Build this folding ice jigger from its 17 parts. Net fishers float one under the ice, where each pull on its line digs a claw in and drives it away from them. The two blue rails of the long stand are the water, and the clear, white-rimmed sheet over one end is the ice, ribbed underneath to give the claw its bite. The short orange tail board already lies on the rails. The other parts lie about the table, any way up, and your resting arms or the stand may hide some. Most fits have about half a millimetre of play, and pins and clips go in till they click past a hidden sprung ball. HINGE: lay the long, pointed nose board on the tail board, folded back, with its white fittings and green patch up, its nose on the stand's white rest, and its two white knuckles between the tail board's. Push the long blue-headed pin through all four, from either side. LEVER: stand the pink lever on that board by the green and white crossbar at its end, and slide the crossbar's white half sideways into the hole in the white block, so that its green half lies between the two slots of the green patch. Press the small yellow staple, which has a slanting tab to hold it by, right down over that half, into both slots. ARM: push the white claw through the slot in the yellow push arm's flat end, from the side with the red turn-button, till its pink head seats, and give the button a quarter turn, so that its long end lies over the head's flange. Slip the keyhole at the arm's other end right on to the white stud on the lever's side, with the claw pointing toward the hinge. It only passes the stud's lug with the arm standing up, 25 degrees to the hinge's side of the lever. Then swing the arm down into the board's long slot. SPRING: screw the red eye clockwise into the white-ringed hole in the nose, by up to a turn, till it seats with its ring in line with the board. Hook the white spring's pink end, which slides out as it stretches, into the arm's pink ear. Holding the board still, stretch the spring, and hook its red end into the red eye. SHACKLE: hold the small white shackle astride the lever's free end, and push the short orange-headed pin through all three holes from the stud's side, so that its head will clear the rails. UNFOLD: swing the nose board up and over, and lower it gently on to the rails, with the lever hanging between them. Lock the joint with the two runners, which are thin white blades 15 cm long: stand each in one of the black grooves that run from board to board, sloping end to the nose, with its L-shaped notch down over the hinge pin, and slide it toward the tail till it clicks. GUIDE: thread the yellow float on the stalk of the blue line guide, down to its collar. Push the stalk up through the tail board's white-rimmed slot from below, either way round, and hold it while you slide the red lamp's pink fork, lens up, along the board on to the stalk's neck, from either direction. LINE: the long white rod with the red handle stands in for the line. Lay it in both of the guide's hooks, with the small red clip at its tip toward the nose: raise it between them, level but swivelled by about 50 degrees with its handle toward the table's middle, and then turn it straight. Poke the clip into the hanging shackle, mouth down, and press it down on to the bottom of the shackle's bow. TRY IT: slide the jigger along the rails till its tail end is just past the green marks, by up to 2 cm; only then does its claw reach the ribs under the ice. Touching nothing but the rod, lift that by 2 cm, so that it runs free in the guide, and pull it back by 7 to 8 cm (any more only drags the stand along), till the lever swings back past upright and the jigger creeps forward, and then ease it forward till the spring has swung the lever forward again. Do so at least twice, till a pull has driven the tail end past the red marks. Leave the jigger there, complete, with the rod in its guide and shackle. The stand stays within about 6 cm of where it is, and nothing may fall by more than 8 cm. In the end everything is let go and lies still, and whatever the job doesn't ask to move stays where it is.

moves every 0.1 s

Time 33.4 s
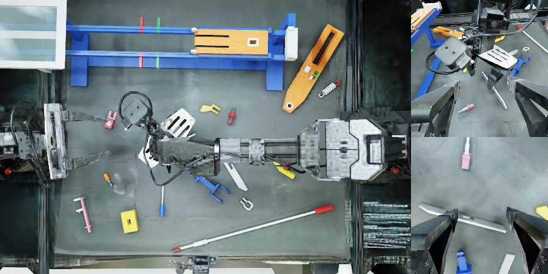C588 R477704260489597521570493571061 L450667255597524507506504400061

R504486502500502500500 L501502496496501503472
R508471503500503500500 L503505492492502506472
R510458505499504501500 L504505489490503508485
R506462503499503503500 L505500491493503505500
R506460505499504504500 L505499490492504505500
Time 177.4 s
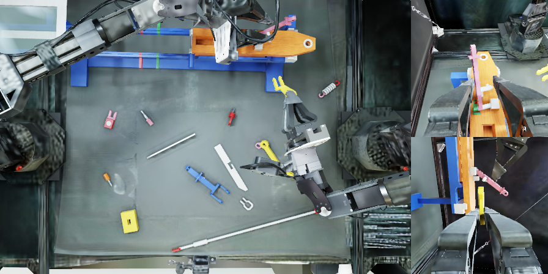C588 R542653277472517595503402519005 L533649307592538497499496400024

R496493493494509509497 L466486508496499500500
R494493493493511511497 L473493511490498501500
R494492494491513513497 L482499511483498501500
R494492496491515514497 L487503511479498501500
R495493498491516514497 L489504512478498500500
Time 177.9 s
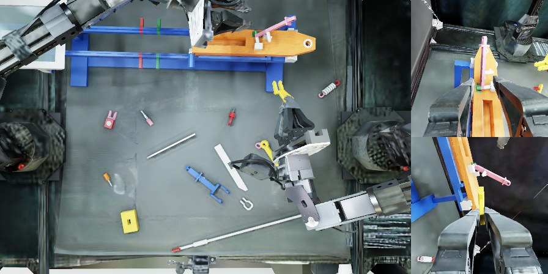C588 R540651274485525596524407528005 L523645311593537493502477403024

R495493500491517514497 L490506514478499501500
R494493501491517515497 L491506514478499501500
R494493502492517515497 L491506515478499500500
R495493502492517515497 L492504514478499499500
R494493502493516515497 L492504515478499499500
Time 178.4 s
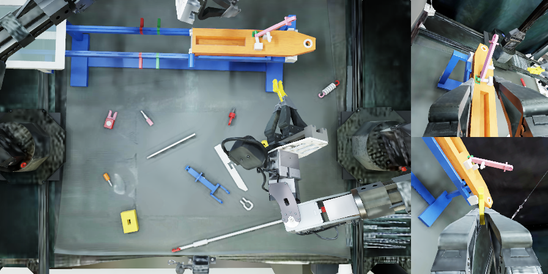C588 R538649274502536593551419530005 L517646317593532484504446416024

R494493503493517515497 L492504516478499499500
R494494504493517515497 L492503516478499498500
R495494504493517515497 L491504516478499498500
R495493504494517514497 L490503516478500498500
R494494505494517514497 L490503516478501498500
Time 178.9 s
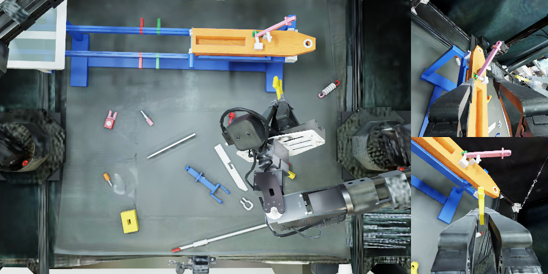C588 R536647274515547587573435522005 L512646323595523477503422438024

R495494506494518515497 L494503512486501498500
R494494506494518515497 L499503505494501499500
R494494506494518515497 L503502501
R494494507494518514497 L504504499
R495494508495518515497 L504503500
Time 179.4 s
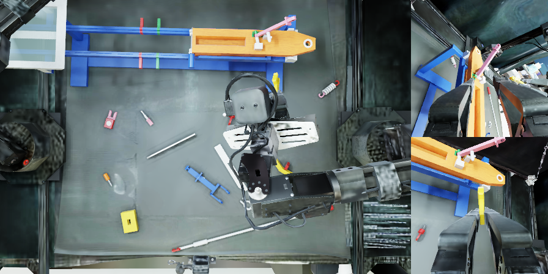C588 R534646276526559577589454505005 L510646325595519475502417444024

R495495508495518514497 L503504499
R494495508495518514497 L503502499
R494494508495517513497 L503501499
R496495507497512509497
R496496507497512509497
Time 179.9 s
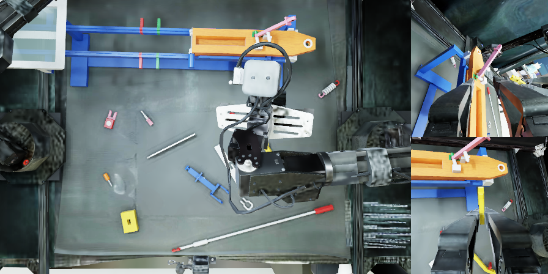C588 R532645279531568566594470486005 L511646326595519475502417445024

R496496507497514511497
R497496507497512509497
R498496506498507505497
R498496504499502503497
R498497502
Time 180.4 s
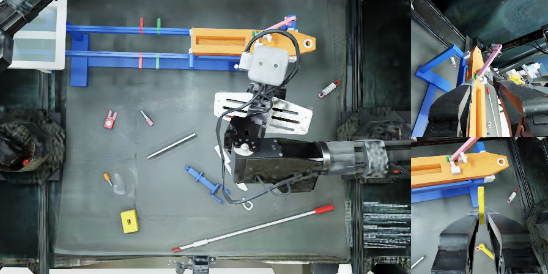C588 R532644280533573560594477476005 L511647325595519474502417445024

R499497503
R499497503
R500496503
R500497503
R500497502
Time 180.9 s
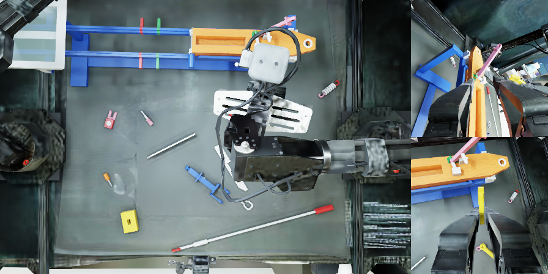C588 R531644280533573560594478476005 L511647325595519474502417445024

R500498501
hold
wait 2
R499498503499507504497
R497498506497513508497
R495499509496518511497
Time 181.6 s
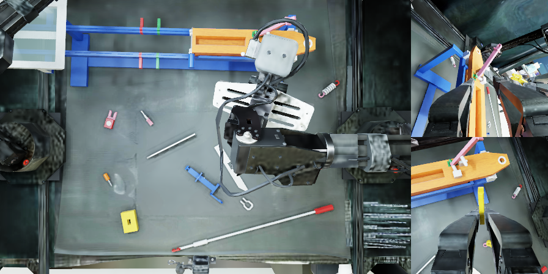C588 R531642282532577555593485467005 L511647325595519474502417445024

R495502509496519511497
R494503509496518511497
R494503509496518510497
R494503510495518510497
R493503510495518510497
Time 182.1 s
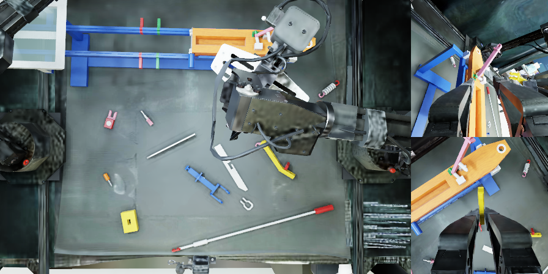C588 R529642287531586541581499441005 L511647325595519474502417445024

R494503511495518510497
R493504511495518510497
R493505512495518509497
R493504513495519510497
R493505514495518510497
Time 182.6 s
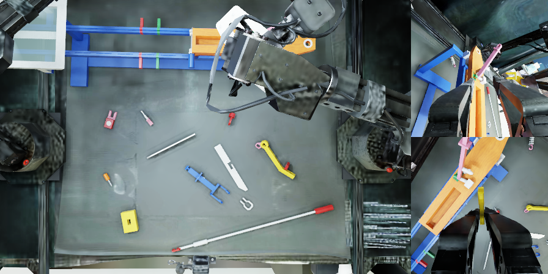C588 R526642292525593527560507420005 L511647325595519474502417445024

R493505514495518509497
R492505515495518509497
R492505516495518510497
R492505517495519510497
R492506518494519510497
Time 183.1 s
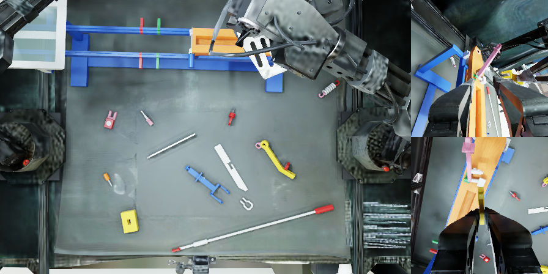C588 R524642299517597516535510407005 L511647325595519474502417445024

R492507518494518509497
R492506520494518510497
R492508521494517509497
R492508523494516509497
R494507515495510505497
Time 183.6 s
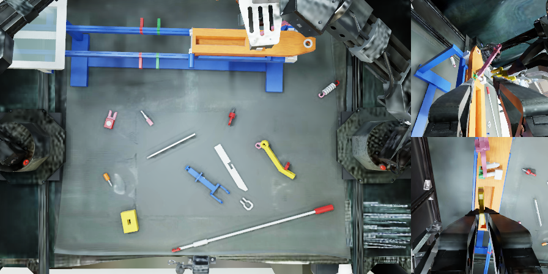C588 R521644310504600505504505400005 L511647325595519474502417445024

R499510510496506504497
R502512506497504503497
R504514504497504502497
R505507502498503501497
R506506499
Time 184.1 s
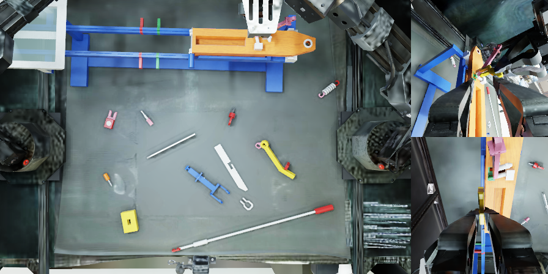C588 R522648314501600503497503400005 L511647325595519474502417445024

R506506496
R507506496
R507506496
R508506496
R507506496
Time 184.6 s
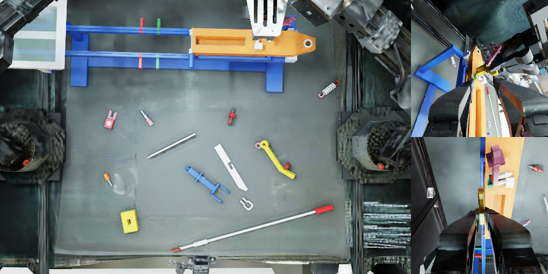C588 R524650314501600503496503400005 L511647325595519474502417445024

R504504496
R503502496
R502501496
R502501497
R502501496
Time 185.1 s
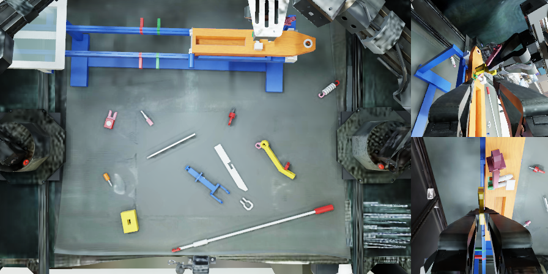C588 R525651314501600503496503400005 L511647325595519474502417445024

R502501496
R501501497
R501500498
hold
hold
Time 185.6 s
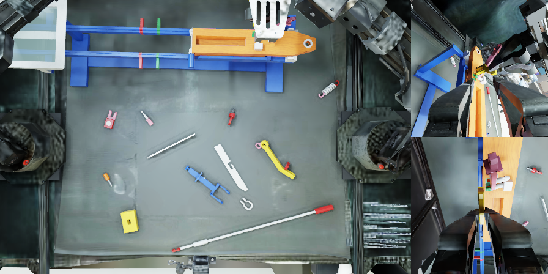C588 R525651313501600502496502400005 L511647325595519474502417445024

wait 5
R500485500500500503497 L503500497503501504500
R499471501500501505497 L507502493507502508500
R499461503501502507497 L509499492510503510500
R508462497502504511497 L510500490512504511500
R500500500500500500497 L500500500500500500500
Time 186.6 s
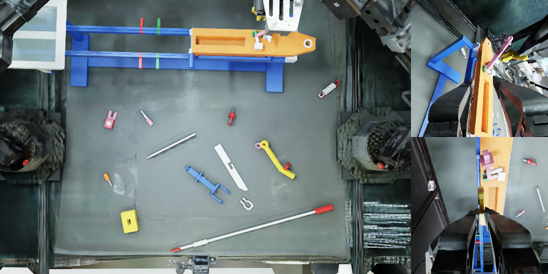C588 R526640312493600502495502400005 L510649325592531474510420440024

R500500500500500500497 L500500500500500500500
R498505501 L498504500
R497501499 L498503501
R497501499 L499501501
R497501500 L499502501
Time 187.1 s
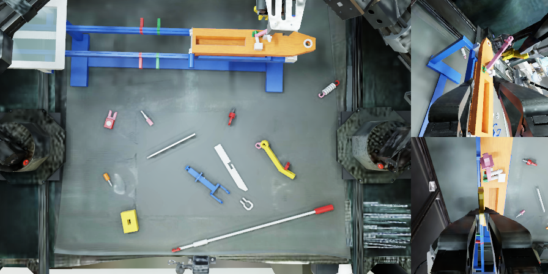C588 R527640312494600502495501400005 L510650325591532474511421440024

R497501500
R497501500 L496500495
R497501500 L493498489
R497501500 L490496484
R498501500 L490492482
R498501500 L493492479
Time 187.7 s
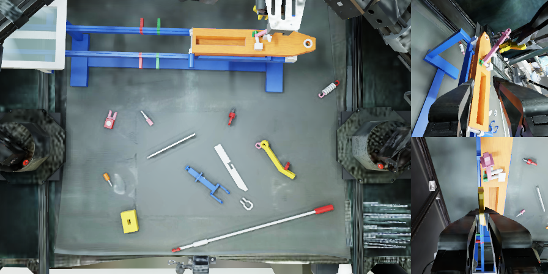C588 R526640312494600502495502400005 L507650321591532474512420441024

R498501500 L496492479
L498493481
L498494488
L498495490
L498496491
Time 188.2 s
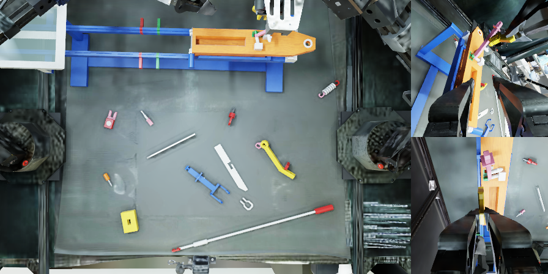C588 R526640312494600502495501400005 L506648315591532474511420441024

L498497490
L498497489
L498495489
L498497489
L499498493
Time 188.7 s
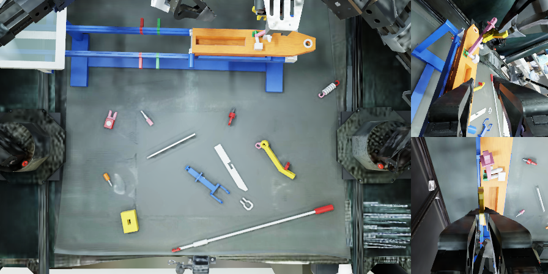C588 R526641312494600502495501400005 L506647312591532475511420441024

L499498495
L499499497
L499498498
L499498497
L499499497
L499500497
hold
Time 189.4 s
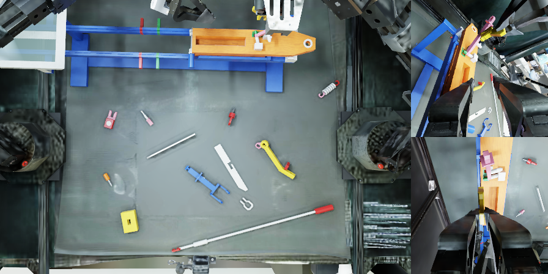C588 R526641312494600502495501400005 L506646311591532475511421440024

hold
hold
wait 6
R503494487500501501497 L507501500505501505500
R507487474500502502497 L512502499511503509500
R506487476 L512500498509503507500
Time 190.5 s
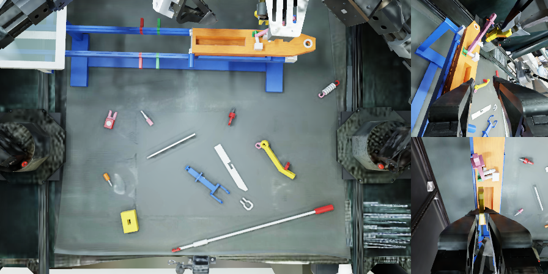C588 R527638308493600502493501400005 L507646310589539475514426434024

R510492472501501504497 L513502499509502507500
R516500468501503505497 L513503503511501507500
R515501468501503505497 L512503503511501507500
R520503469501505507497 L514503501512502507500
R526506471501507508497 L516504501513502507500
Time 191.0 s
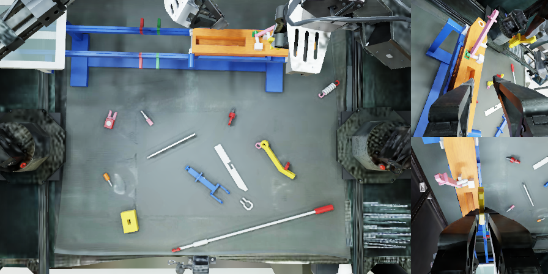C588 R533638296485599504488502401005 L512647309583552479519439423024

R524504477501506507497 L514503502511501506500
R526506491500507507497 L516503501513500506500
R530509503500508508497 L518503503516500506500
R530508519500509508497 L519502502518501505500
R525507528501508507497 L518502501517501504500
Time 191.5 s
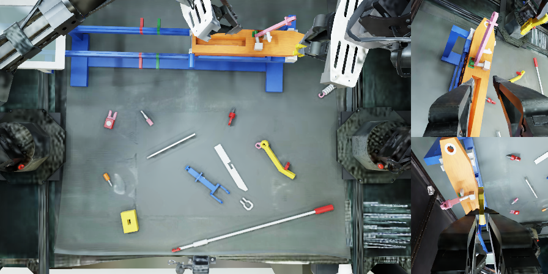C588 R544638294473596508479502402005 L518647309578562489521458412024

R517507524500506504497 L515502503513500503500
R510507514499503502497 L515501504515499502500
R504506505 L518501504518499502500
R501505501 L514500503512499501500
R501505501 L514500502511499500500
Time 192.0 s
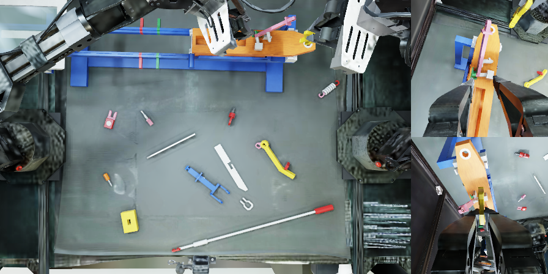C588 R548638300469595510474502403005 L524648307574567503520481404024

R502505501 L514500504512499499500
R502505501 L513500505513499499500
R502504501 L510500503509499499500
R501502501 L510500503507499499500
L510500504508499498500
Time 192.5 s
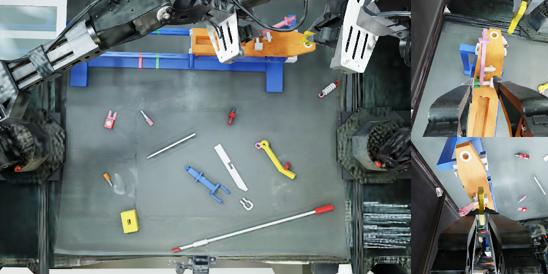C588 R548639300470595509474501403005 L528648308575565512520495402024

L511500504509499498500
L511501502509499498500
L509502502507499499500
L506504503504499500500
L503505503
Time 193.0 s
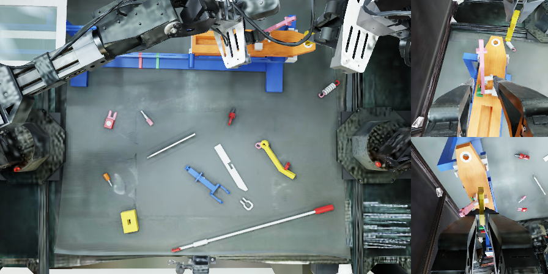C588 R548640300470595509474501403005 L531647307576562518519505402024

L502504504
L502503504
L502503504
L502503503
L501500502
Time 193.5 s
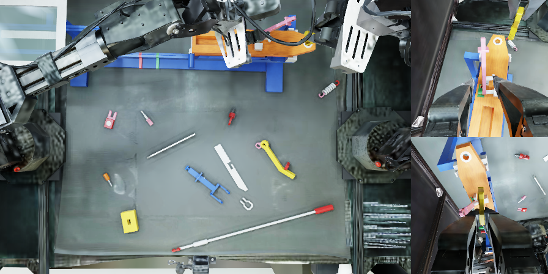C588 R548640300470595509474501403005 L531648308576563519520506402024

L500500502
L500499502
hold
hold
L500497501
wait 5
L504504501
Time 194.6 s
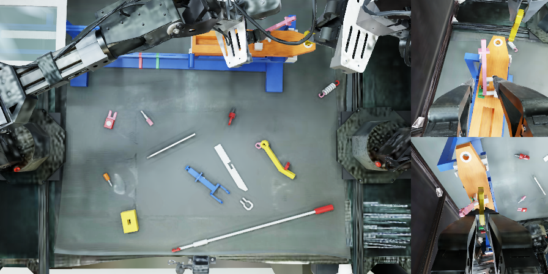C588 R548640300470595509474501403005 L531648308576562519520506402024

L509508501
L510508501
L509506501
L508504499
L508504499
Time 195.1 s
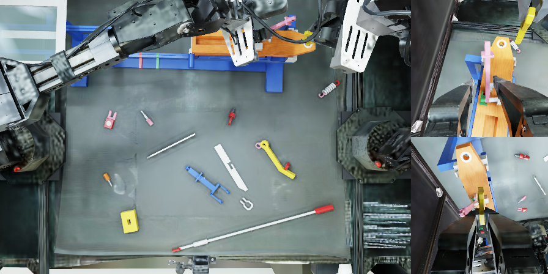C588 R548640300470595509474501403005 L535652310575563519520505402024

L507501497
L507502497500501500500
L507502497
L505502496
L504500496
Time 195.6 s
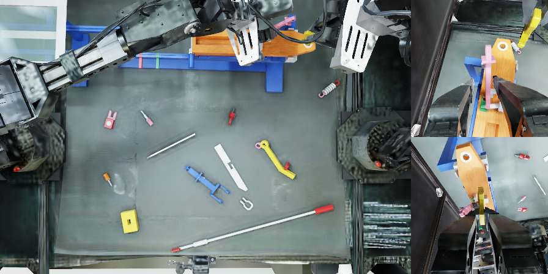C588 R548640300470595509474501403005 L537653310575563519520505402024

L502498496
L502498496
L502498496
L501499497
L500498497
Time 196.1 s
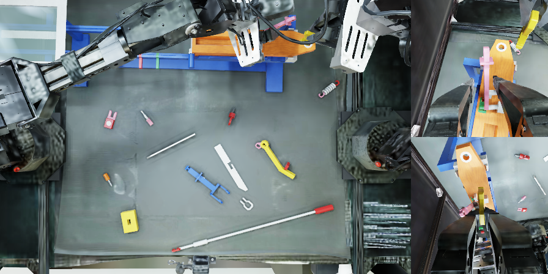C588 R548640300470595509474501403005 L537653310575563519520505402024

L500498498
hold
hold
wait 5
L500500500499500500476
L500500500500500500476
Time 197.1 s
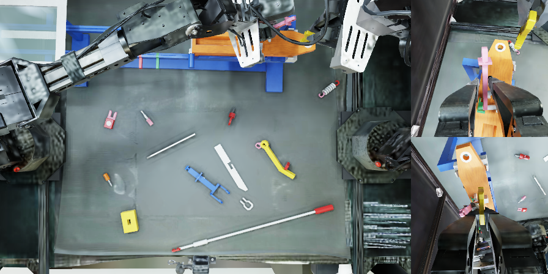C588 R548640300470595509474501403005 L537653309575563519520505402008

L500500500500500500490
hold
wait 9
L499498499500505494496
L498496497499510487496
L496495498498511484496
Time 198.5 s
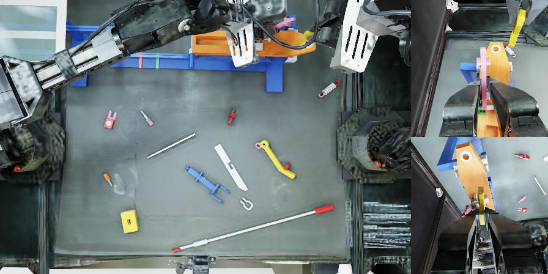C588 R548640300470595509474501403005 L537652309582556512511506401005

L496496497496510483496
L495497497496510483496
L494497497495510483496
L495497500494505489496
L497500500494501496496
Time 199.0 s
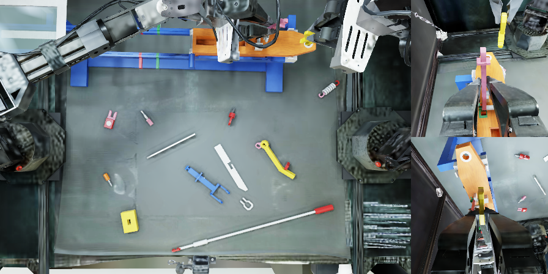C588 R548640300470595509474501403005 L536651308593537499497504400005

L498501499497500499496
L498502499
L498501500
L498501501
hold
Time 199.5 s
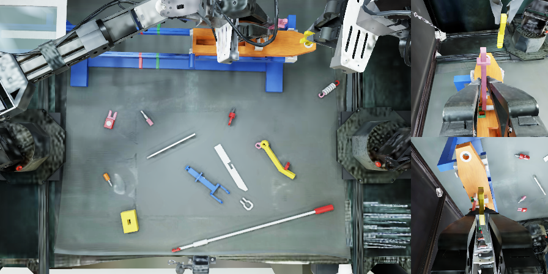C588 R548640300470595509474501403005 L536651307593536498497502400005

hold
hold
L499502501
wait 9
L500501500500500501496
L501501500499500502496
L501501499
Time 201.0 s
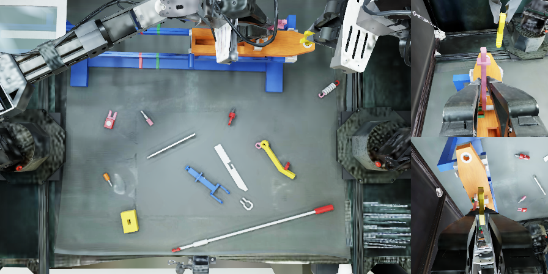C588 R548640300470595509474501403005 L535651307593537498497502400005

L502500499500500502496
L502500499
L503501499500500502496
L503501497500500503496
L504500498
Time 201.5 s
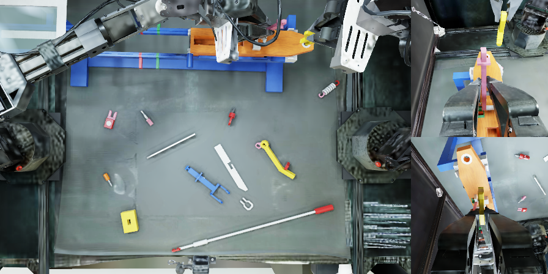C588 R548640300470595509474501403005 L535651307592540498497501400005

L504500497
L503499499
L503499498
L503499498
L503501498
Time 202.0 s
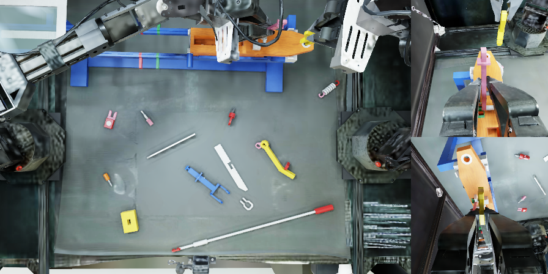C588 R548640300470595509474501403005 L535651307591541498497502400005

L503500498
L502500497
L501499498
L501501497
L501500498
L501499498
L501500498
L501501498
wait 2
L500501498
L500501497
L500499496
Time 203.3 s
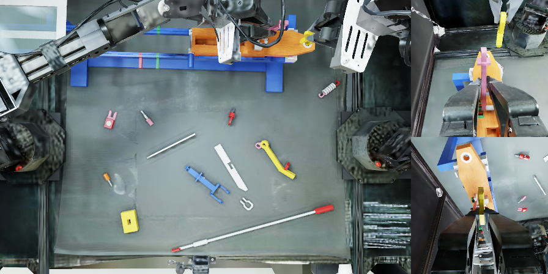C588 R548640300470595509474501403005 L536651307591541498497502400005

L499501496
L499500498
L499499498
L499500498
L498500498
L498500498
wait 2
